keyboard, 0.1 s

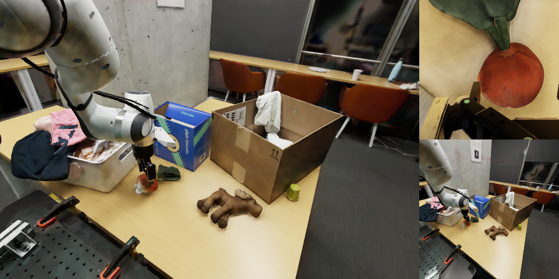R -217 572 618, -2 100 -2, 56 0 -83, 89. Camera 635, 3 53 85, 100 -5 0

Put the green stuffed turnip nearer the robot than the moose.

> f7
